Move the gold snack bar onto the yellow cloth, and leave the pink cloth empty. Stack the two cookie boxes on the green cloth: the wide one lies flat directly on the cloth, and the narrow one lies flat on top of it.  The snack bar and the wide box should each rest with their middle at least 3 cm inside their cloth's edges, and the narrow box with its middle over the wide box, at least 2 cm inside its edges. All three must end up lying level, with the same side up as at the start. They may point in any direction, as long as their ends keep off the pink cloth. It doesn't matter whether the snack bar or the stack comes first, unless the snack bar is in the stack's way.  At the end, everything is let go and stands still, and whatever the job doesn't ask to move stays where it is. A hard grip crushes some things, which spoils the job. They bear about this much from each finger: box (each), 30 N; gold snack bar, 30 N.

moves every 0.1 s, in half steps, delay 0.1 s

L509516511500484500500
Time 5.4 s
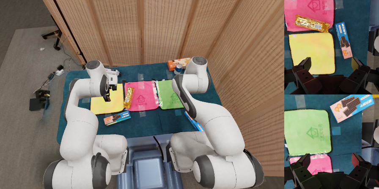C563 R566731370498600500502500400085e569648251 L442731368503600501504501400085e444647249

L518532522500470500500
L527550533498456500500
L532564538496450500500
L534570540496446500500
L532572542496444500500
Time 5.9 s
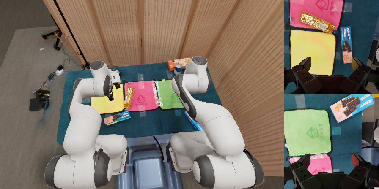C563 R566731370498600500502500400085e569648251 L446737372502600502526502404085e445645254

L532570542496444500500
L532568542496444498500
L532566542496444498500
L532566544496444498500
L531564545496444498500
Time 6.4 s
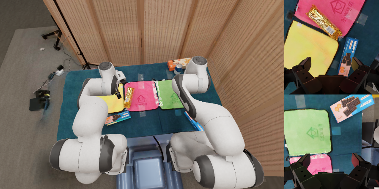C563 R566731370498600500502500400085e569648251 L451748379500600502557501418085e448642266

L533564548496444498500
L535562548496444498500
L537564550496444498500
L537564550496444498500
L537564550496444498500
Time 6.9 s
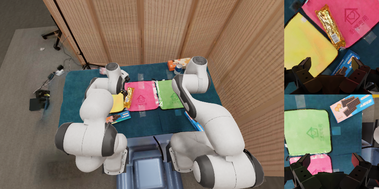C563 R566731370498600500502500400085e569648251 L457758386500600502581501441085e450640279

L526548539496458498500
L520546536496462498500
L516542536498464500500
L515540534498466500500
L511532527498476502500
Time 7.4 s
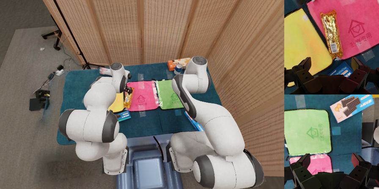C563 R566731370498600500502500400085e569648251 L462766391501600501593499463085e449640291

L509530525498480502500
L508526523498482502500
L508524523500482502500
L508524521500482502500
L508524521500484502500
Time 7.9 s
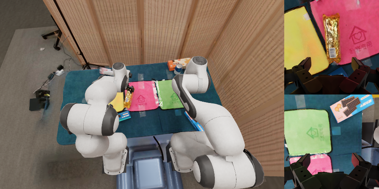C563 R566731370498600500502500400085e569648251 L464769393501600500597499474085e449640297

L508526521498484502500
L506524519498486502500
L504520517498490502500
L501516514500494502500
L499512512
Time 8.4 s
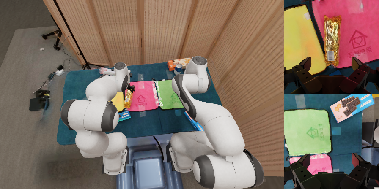C563 R566731370498600500502500400085e569648251 L465772395501600500598499481085e448641300

L499510510
L499508508
L499508508
L499508506
L499506506
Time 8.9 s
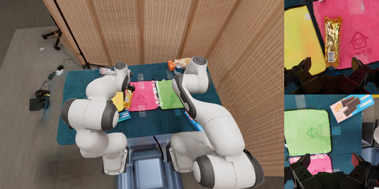C563 R566731370498600500502500400085e569648251 L465772396500600500598500482085e448641301

L500504504
hold
hold
hold
hold
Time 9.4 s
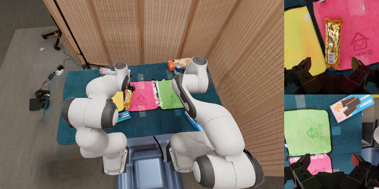C563 R566731370498600500502500400085e569648251 L465773396500600500598500482085e447642304

hold
L502528500
L506558505500504500500
L510580505
L510600501498504498500
L508602499496504498500
L504594498
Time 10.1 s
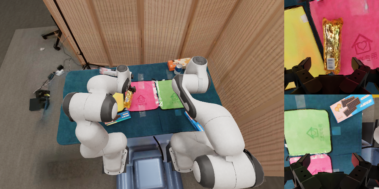C563 R566731370498600500502500400085e569648251 L467784397500600500598500479085e446644312

L500580500
L498564504
L499550506
L499540506
L501530506
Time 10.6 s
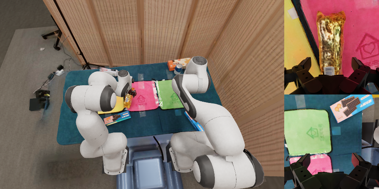C563 R566731370498600500502500400085e569648251 L466796397501600499598499479085e443649323

L502524504
L500522504
L500522504
L498522504
L498522504
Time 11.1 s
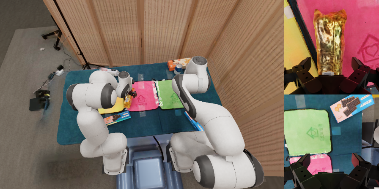C563 R566731370498600500502500400085e569648251 L467800397501600499598499479085e443651326

L498518504
L498512504
L498508504
L498504504
L498502504
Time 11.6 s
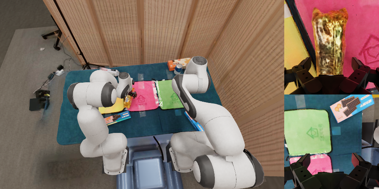C563 R566731370498600500502500400085e569648251 L467802397501600499598499479085e443652328

hold
hold
hold
hold
hold
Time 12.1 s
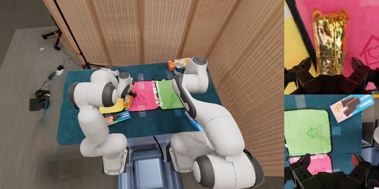C563 R566731370498600500502500400085e569648251 L467802397500600499598500479085e444652328

hold
L500500500500502498471
L500500500500502498471
L500500500500502498475
L500500498500502500485
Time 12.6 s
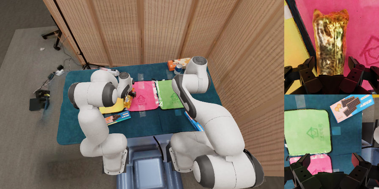C563 R566731370498600500502500400085e569648251 L467802398500600500598500479061e444652328

L500500498500502500494
hold
hold
hold
hold
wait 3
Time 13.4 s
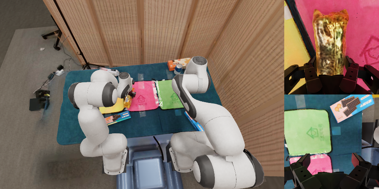C563 R566731370498600500502500400085e569648251 L467802398500600500598500478056e444652328

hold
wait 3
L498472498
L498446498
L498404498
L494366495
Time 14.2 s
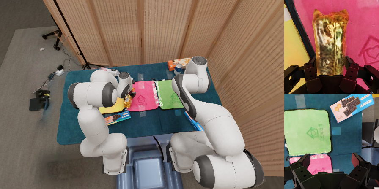C563 R566731370498600500502500400085e569648251 L467800398501600500597499477056e444651326

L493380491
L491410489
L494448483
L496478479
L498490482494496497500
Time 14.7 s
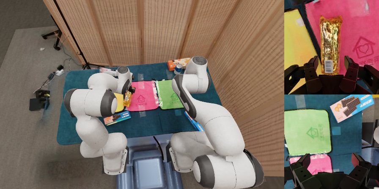C563 R566731370498600500502500400085e569648251 L467786399500600502597501476055e445645315

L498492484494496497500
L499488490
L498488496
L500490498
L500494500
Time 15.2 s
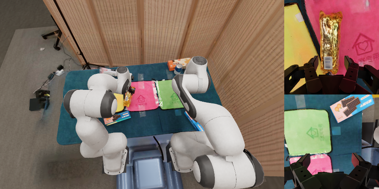C563 R566731370498600500502500400085e569648251 L466785397501600499598499478055e445645314

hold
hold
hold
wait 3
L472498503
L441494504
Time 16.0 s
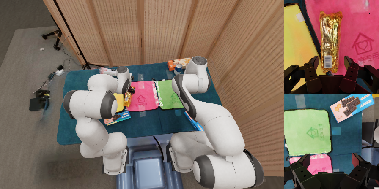C563 R566731370498600500502500400085e569648251 L466785397501600499598499478055e445644313

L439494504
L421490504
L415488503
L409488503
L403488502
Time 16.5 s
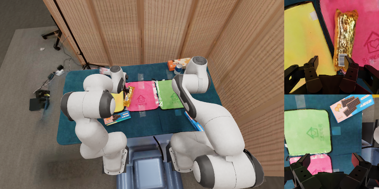C563 R566731370498600500502500400085e569648251 L452784399501600499598499478055e443644312

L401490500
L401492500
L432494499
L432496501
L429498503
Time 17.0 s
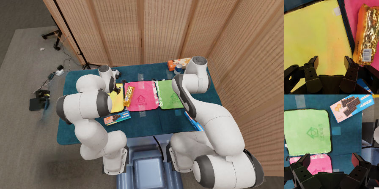C563 R566731370498600500502500400085e569648251 L435783399501600500598499478055e439644311

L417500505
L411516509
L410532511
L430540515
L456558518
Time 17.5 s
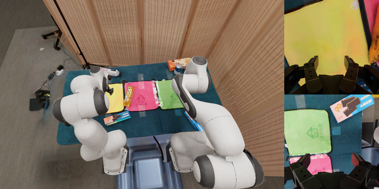C563 R566731370498600500502500400085e569648251 L420784397501600499598499479055e436645313

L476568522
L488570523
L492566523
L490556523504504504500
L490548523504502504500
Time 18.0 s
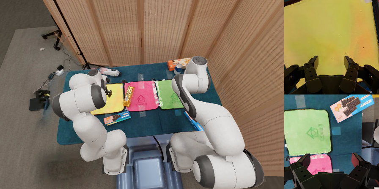C563 R566731370498600500502500400085e569648251 L418794397503600498598497479055e432648319

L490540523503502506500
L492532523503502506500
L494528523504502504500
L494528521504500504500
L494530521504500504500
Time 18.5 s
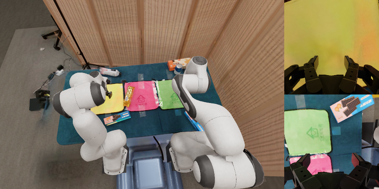C563 R566731370498600500502500400085e569648251 L418798397503600498597497478055e431650323

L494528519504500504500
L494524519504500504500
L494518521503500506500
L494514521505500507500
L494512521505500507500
